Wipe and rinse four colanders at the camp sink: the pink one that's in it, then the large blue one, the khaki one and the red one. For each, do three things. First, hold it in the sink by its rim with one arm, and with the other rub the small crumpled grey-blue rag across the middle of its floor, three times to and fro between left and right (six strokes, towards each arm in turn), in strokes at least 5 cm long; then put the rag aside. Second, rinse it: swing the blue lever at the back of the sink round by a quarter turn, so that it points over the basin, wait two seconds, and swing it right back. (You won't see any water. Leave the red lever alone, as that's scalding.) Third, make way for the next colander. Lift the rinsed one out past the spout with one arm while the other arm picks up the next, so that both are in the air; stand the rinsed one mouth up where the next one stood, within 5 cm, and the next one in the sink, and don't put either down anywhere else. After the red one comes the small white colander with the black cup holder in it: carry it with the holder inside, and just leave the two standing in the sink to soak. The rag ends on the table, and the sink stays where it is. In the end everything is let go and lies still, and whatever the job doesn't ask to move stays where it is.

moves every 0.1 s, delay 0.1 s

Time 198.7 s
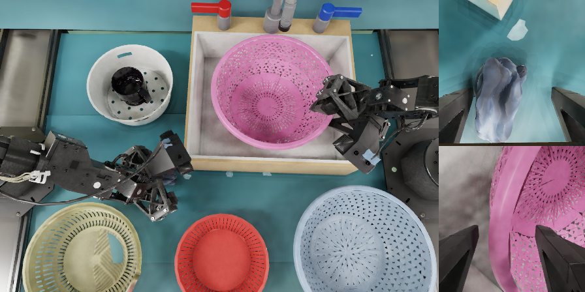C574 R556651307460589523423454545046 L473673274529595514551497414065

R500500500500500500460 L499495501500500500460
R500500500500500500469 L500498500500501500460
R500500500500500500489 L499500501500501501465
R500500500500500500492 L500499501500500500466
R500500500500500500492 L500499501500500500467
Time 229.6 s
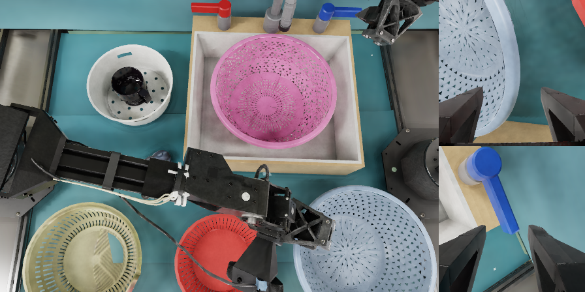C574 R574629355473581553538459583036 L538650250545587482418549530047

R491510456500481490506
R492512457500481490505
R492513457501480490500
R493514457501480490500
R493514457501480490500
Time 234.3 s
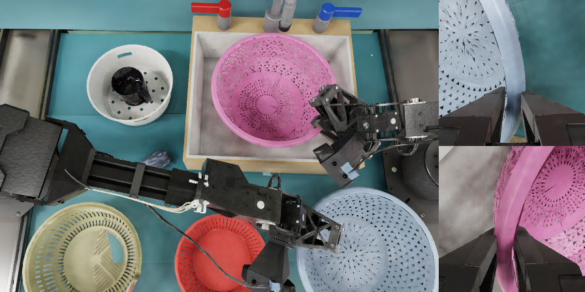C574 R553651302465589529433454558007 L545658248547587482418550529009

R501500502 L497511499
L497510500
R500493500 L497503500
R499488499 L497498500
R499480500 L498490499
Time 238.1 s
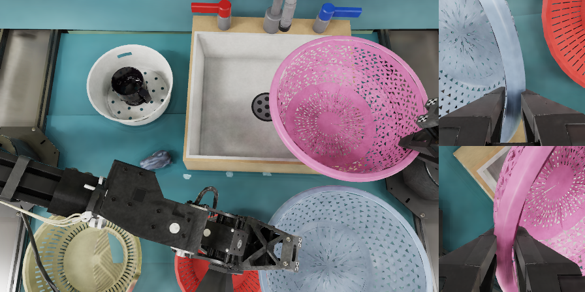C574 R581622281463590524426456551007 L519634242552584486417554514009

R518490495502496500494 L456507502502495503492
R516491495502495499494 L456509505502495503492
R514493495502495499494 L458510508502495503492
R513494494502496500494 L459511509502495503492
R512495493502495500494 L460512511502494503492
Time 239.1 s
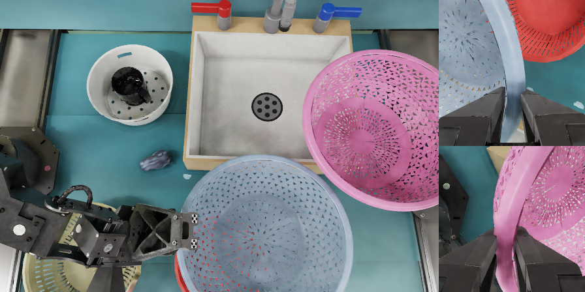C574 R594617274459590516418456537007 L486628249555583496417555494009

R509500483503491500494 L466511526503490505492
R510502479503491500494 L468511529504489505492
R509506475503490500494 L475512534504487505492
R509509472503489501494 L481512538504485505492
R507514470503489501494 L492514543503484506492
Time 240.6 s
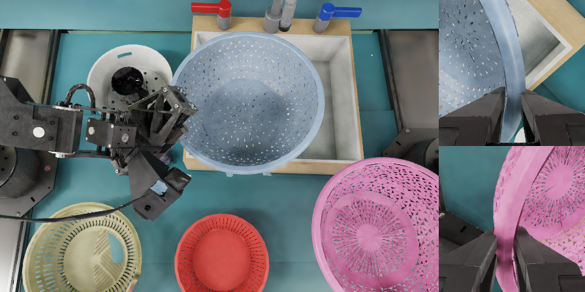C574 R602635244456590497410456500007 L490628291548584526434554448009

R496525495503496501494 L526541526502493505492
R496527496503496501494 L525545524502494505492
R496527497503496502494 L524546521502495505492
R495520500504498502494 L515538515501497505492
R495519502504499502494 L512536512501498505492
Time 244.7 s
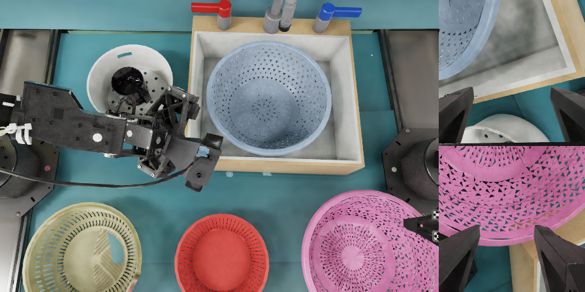C574 R587640252458590511411457514044 L486644295537588531465544417063

R473494515498510501500 L484499491492488495500
R473494517497510501500 L484500491492488495500
R474495520497510501500 L486502490492489494500
R476495522498509502500 L486504491493489494500
R478496524498509502500 L487506491493489495500
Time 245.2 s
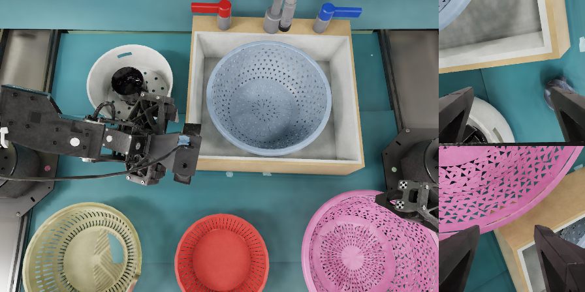C574 R577640261460590517414457527044 L479646292536589528482536408063

R479497525498508502500 L487507491493489495500
R481499527498508502500 L488508491493489495500
R483501529499508502500 L488508491492488495500
R485502530499508502500 L488509491493489496500
R485503531499508502500 L488509491493489496500
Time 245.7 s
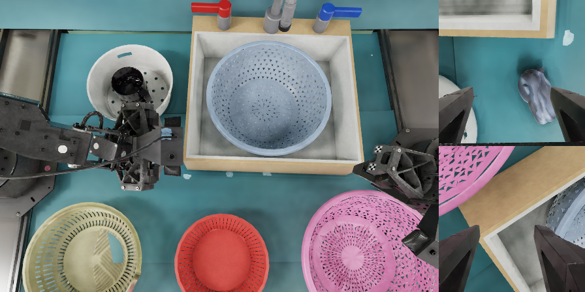C574 R568640275461589522420455539044 L473652289535590525504525403063

R485504531499509503500 L487510491492489496500
R485504532499509503500 L487511491492489496500
R486504531500508502500 L488510492493489496500
R487503527499507502500 L490509492494490496500
R489503522499505501500 L492507493495492497500
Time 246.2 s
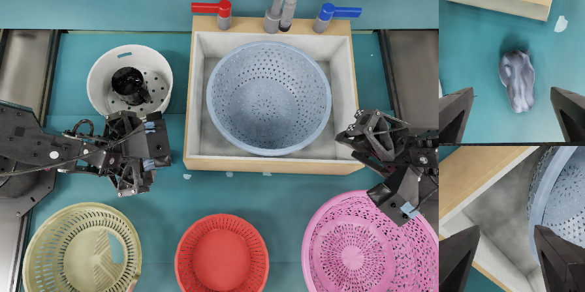C574 R563642288461588527426453548044 L467657287535591521522514403063

R492501513499503502500 L496503495497496498500
R492499509499502502500 L497502496497497498500
R492498508499502502500 L497502496497497498500
R493498510500503502500 L497502497497496498500
R492497509500502502500 L497501497498497498500
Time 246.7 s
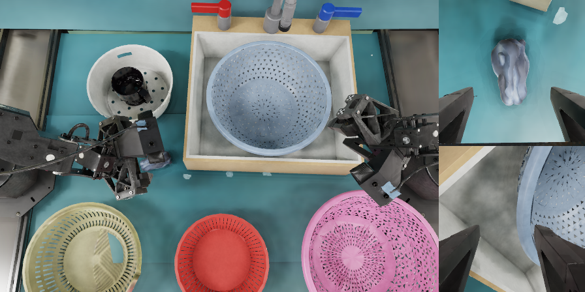C574 R561644295463588530429453552044 L465660285535592519530509405063

R491496508 L497501497498497498500
R492496508499501503500 L498501496498498498500
R491495507499502503500 L498501496498498498500
R491496507499502503500 L498501497498498499500
R492494504 L499499497
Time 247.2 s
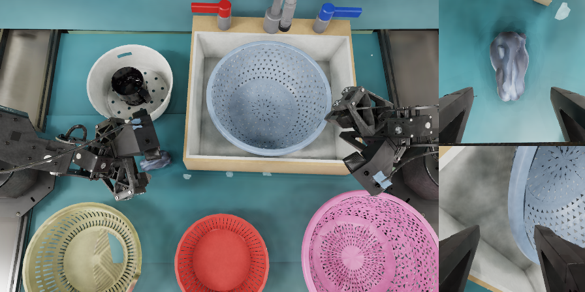C574 R560645299464588531431453554044 L463662285535592518534505406063

R492493501500500503500 L500498498
R493493500 L500498498
R492493499 L500498498
R492492499499500503500 L501498498
R493493499 L501499498
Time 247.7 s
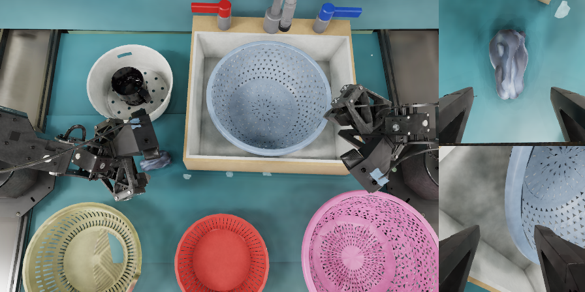C574 R560645300464588531431452554044 L463662285535592518535505406063

R495495499
R496496500
R498497500
hold
hold
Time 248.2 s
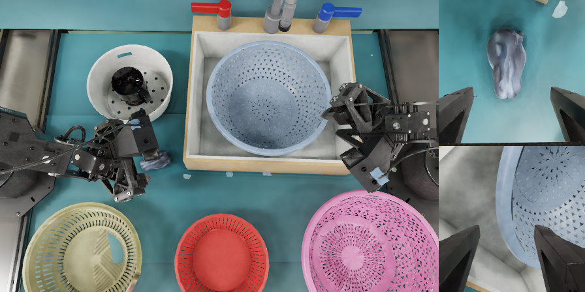C574 R558643299462587530432451555044 L463662284536592518535505406063

hold
R495509504501498500500 L503508504500498500500
R491517508501496500500 L507516507500497500500
R490525509501495499500 L508523508501496502500
R493529509501495498500 L508525509501496502500
R496527506501496497500 L508521507501497502500
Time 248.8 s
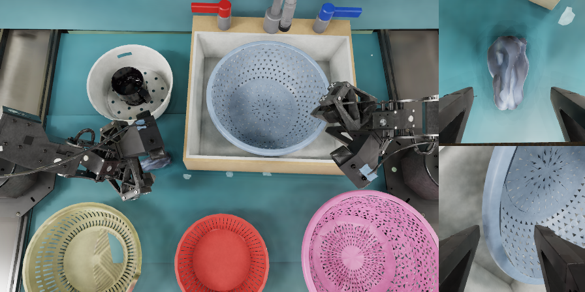C574 R553647302459586530430449551044 L465666286535592519538505408063

R498522504500498497500 L508517505
R502515502500500498460 L506510504500500500460
R505510501500500498460 L504505503500500500460
R506508499500500498470 L503502503500499500460
R507508499500500498490 L502502502500499501466
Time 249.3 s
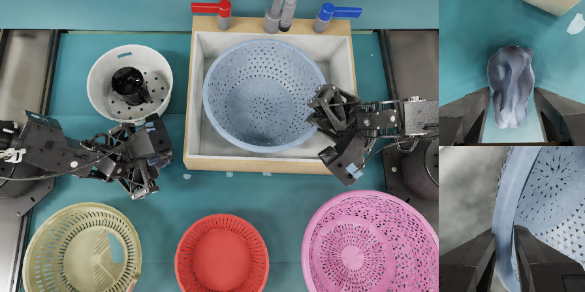C574 R551652304458586529429449548008 L467671287534592520539506408034

R507507499499500498493 L502502502500499501467
R507507499499500498493 L501502502500499500467
R506506499500500498493 L500502502
R505505499 L500502501
R503503499
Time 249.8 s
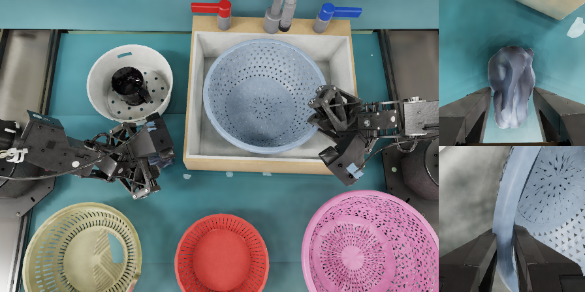C574 R552653304459586529429449549008 L467671287535592520539506408033

R503503499 L500495501
R502502499 L500490501
R501502499 L499490501
R501502499 L500488500
L502486500
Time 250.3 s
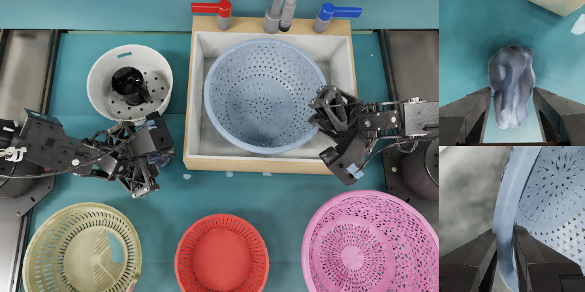C574 R552654304459586529429450549008 L466670287532592521540506409033

L503485499
R501501499 L503485499
L504485499
R501502499 L504486499
L504488499
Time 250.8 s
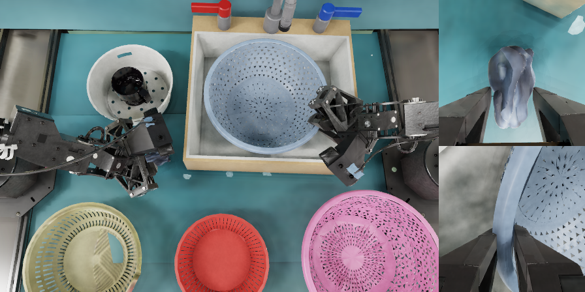C574 R552654304459586529429450549008 L466666287532592521540506409033

L503491499
L503493499
L503493499
L503494499
L503493499
L502495499
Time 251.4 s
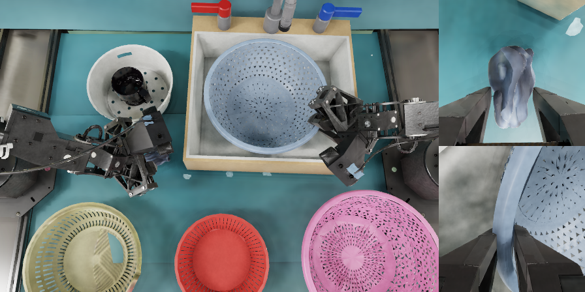C574 R552654304459586529429450549008 L466665287533592521541506409033

L502497499
L501499499
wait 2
L502487505500504502490
L504474511501508503490
L508462517500510504490
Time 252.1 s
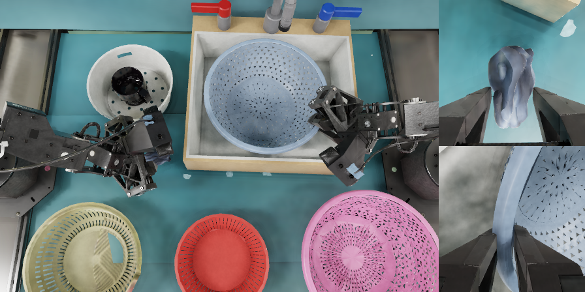C574 R552654304459586529429450549008 L468660288533592519533508406033

L510458519499510504490
L516461519497511504490
L522466518496512504490
L528474519496511504490
L531482517496511505490
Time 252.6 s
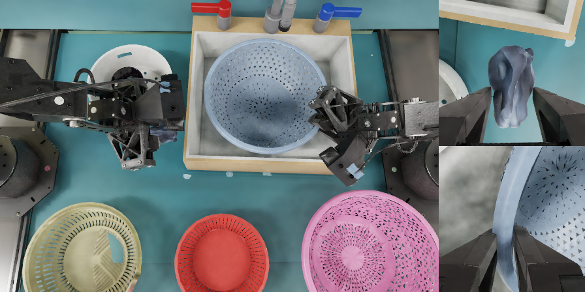C574 R552654304459586529429450549008 L474644296531594512514508401033

L533489516496511506490
L535492516496512505490
L536495517495512505490
L537498517495512505490
L537501517495512505490
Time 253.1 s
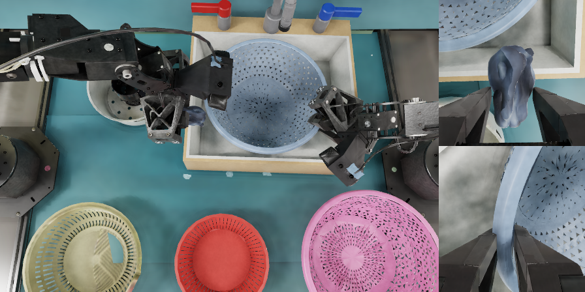C574 R552654304459586529429450549008 L490638303525597500490503401033

L537503517495512505490
L536508517494512505490
L535511518494512505490
L532517517494512504490
L530522516494513504490
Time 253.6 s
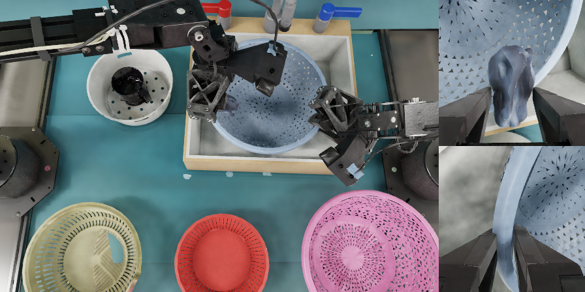C574 R552654304459586529429450549008 L504641310517598490471496405033

L525527515494512504490
L521530515494512504490
L518531515495511503490
L515529515495510503490
L512520511496506501490
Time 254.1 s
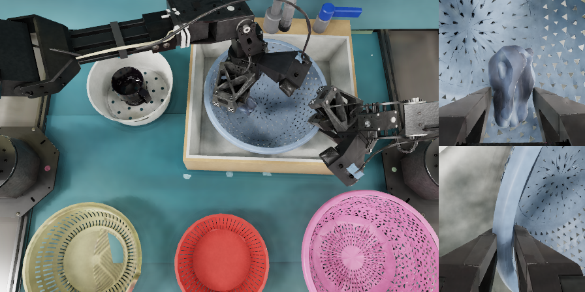C574 R552654304459586529429450549008 L514654316508598481452487413033

L507517505497503501490
L504515502
L503514502
L502510500
L501508500
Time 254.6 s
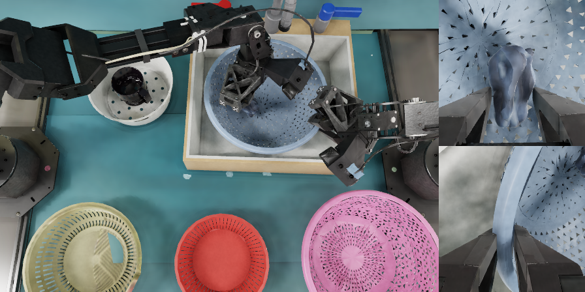C574 R552654304459586529429450549008 L517662319505598479448485416033

L500508501
L499510499
L498510499
L498510499
L497511499
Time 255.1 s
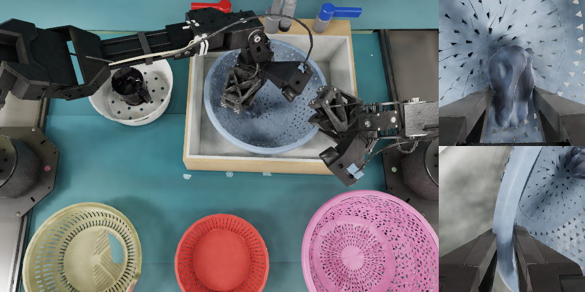C574 R552654304459586529429450549008 L518665319506598479448486416033

L497511499
L496510499
L496509498
L495510499
L495510499
L496509499
L496509498
L496509499
L496509498
L495509499
L496509498
L503508498499500497490
L511506498499500492490
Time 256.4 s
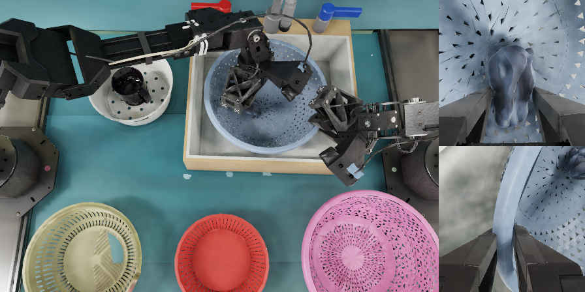C574 R552654304459586530429449549008 L518665319509597479448486416033

L520506498499500485490
L526507498499500481490
L530506497499500479490
L530505497498499479490
L525504497498499482490
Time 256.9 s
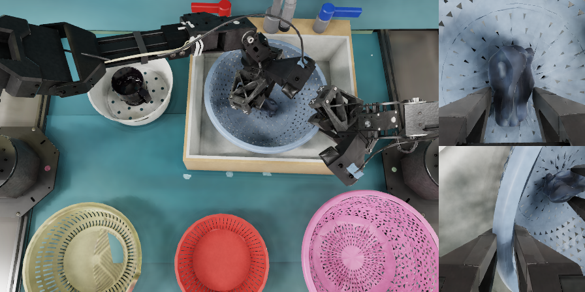C574 R552653304459586530429449549008 L531666320536591479445502417033

L521502497498499485490
L504503497498499496490
L489504497498498506490
L475505497498499516490
L467504497498499522490
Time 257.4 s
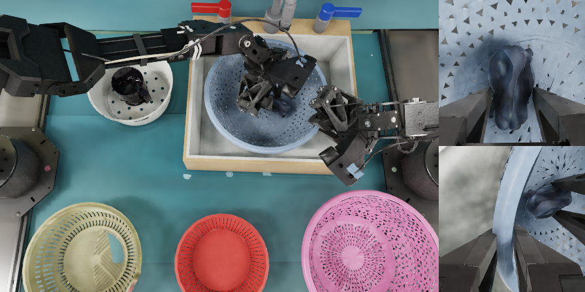C574 R552654304459586530429450549008 L533666319541589478446505416033

L463504498499500524490
L462503498499500525490
L468503499499500521490
L472504498499500519490
L490506499500500507490
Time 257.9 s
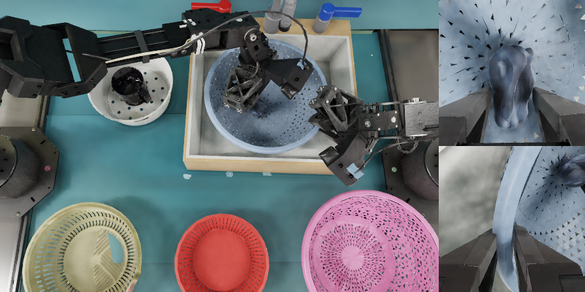C574 R552654304459586530429450549008 L519665319512597478447488416033

L505506498500500497490
L519506498499499487490
L526507497499499481490
L530506497499499479490
L531505497498499479490
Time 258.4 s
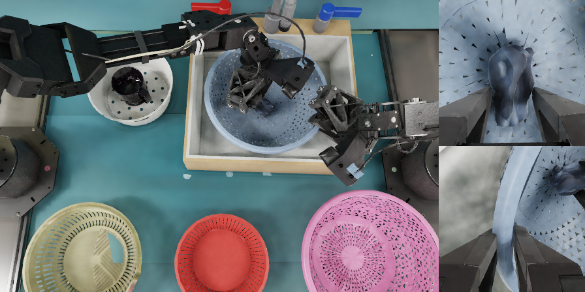C574 R552654304459586530429450549008 L528666320530593479445499416032

L526503497498500482490
L521503498498499484490
L504504497498499496490
L489504498498498506490
L475504498498499516490
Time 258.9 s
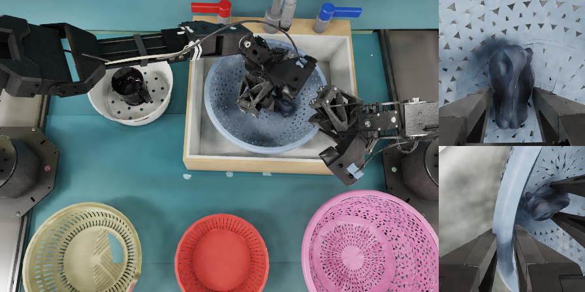C574 R552654304459586530429450549008 L536666319546586478445508417032

L467504499499499522490
L462504499499500524490
L462504499499500525490
L467504498499500522490
L472503499499500518490
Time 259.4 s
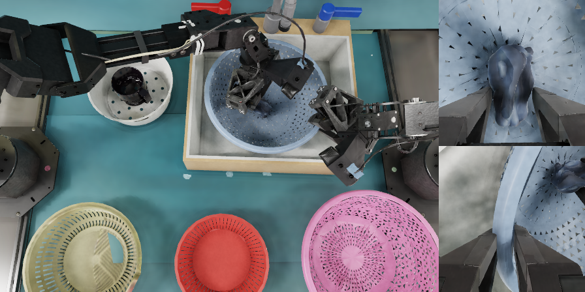C574 R552654304459586530429450549008 L521665319516596478447490416032

L490505498500500506490
L506505498499499496490
L520506499499499487490
L526507498499499482490
L529506497499499479490
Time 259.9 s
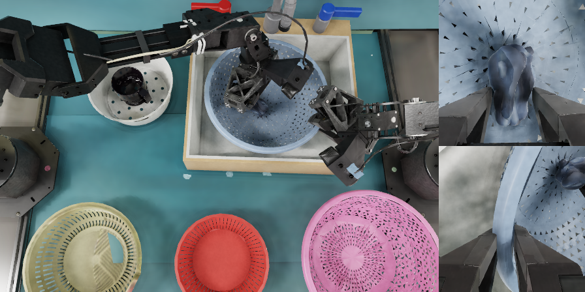C574 R552654304459586530429450549008 L525665320523595479446494416032

L530505496499499479490
L526504497498499482490
L521503497498499485490
L504503497498499496490
L489504497498499506490
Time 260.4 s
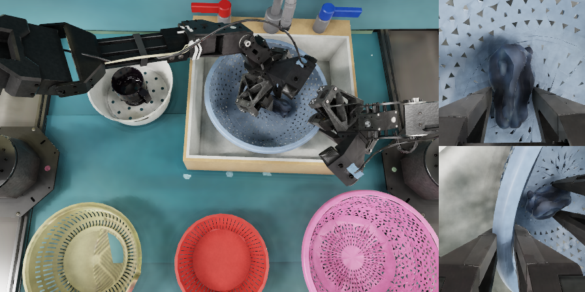C574 R552654304459586530429450549008 L536666319547586479446509417032

L475505497498499516490
L469504497499499520490
L475503498499500516490
L477504499499500515490
L478504499499500514490
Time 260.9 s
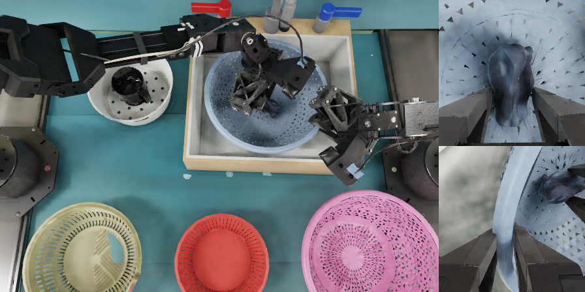C574 R552654304459586530429450549008 L527665319529593478446497416032

L480504498499500513490
L483505499499500511490
L488505498499499508490
L489504498499499508490
L489505499499499508490
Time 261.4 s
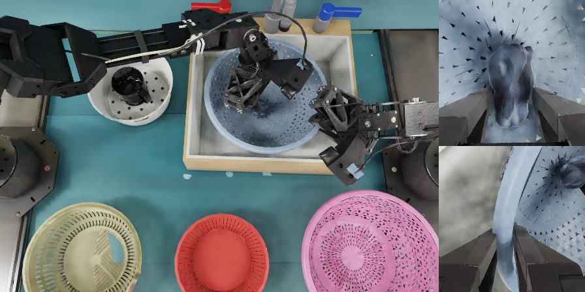C574 R552654304459586530429450549008 L521665319516596479447490416032

L488505498499499508490
L488505499499500508490
L488505499499500507490
L492505499499499505490
L495505498499499503490
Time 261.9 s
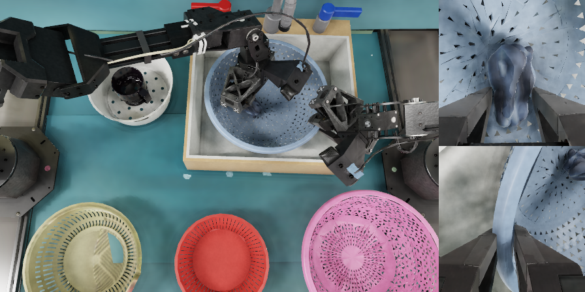C574 R552654304459586530429450549008 L518665319508597479447486416032

L496506498499499503490
L497505498
L496506498
L497505498
L497504498
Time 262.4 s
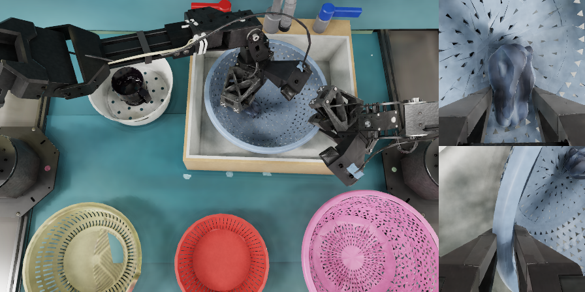C574 R552654304459586530429450549008 L518665319508597479447486416032

L497506498
L498504498
L497505499
L497505498
L497491498
L497477498
L494466493501495499490
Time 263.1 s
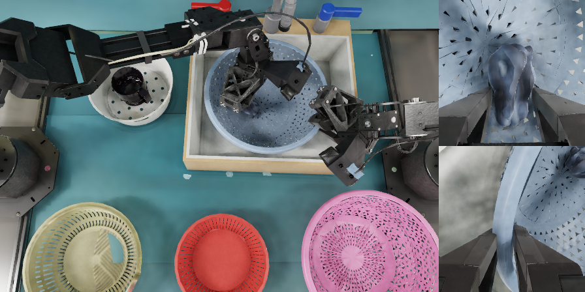C574 R552654304459586530429450549008 L516664319504597478448483416032

L493457488503490496490
L494452486504490494490
R500500499499500500524 L490451484505489493490
R500501499499500499524 L486452483505487493490
R499499500500500500518 L487456486505488493490
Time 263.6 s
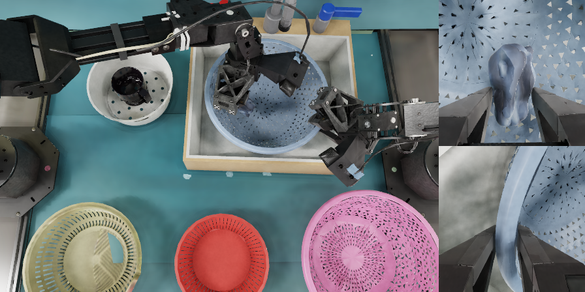C574 R553655304461587529428451549020 L512653315509598483462488408032

R497497501 L481461485505487493490
R496496500 L476465484505485493490
R497497501 L471470482505485493490
R497497501 L467476481505485493490
R502485496 L465484481505485493490
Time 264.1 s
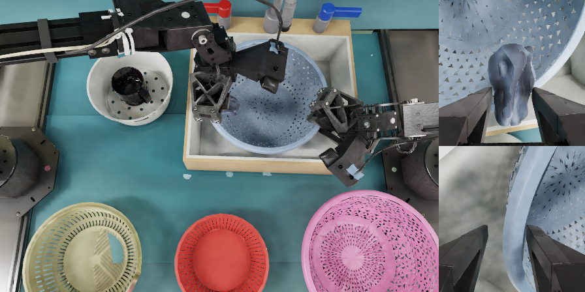C574 R554655304461588529427452549031 L502641309517598494483497401032

R507473492 L464488482505485493490
R512466498499504503505 L464494483505486493490
R515465507499509504505 L464499483504486494490
R515470521498515505508 L465503483504486494490
R515474531498519506506 L465506482504486494490
